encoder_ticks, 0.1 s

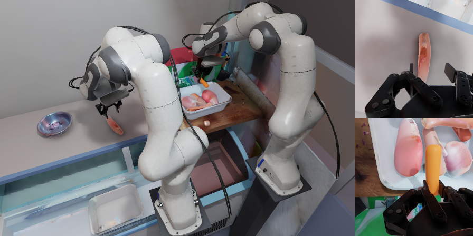R joints 14 23 -5 -109 7 131 -2, 614 -132 617, -2 7 -100, -10 99 7, 25. L joints 17 21 2 -122 -3 143 -2, 548 432 564, 0 -1 -100, -37 93 -1, 65. Camera -427 391 1422, 67 -24 -70, -33 -94 0
2207,2306,1995,808,2123,3542,2025,25,2241,2286,2065,664,2016,3672,2020,65

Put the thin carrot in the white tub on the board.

2195,2337,2007,822,2146,3560,1996,0,2243,2327,2065,675,2014,3703,2023,66
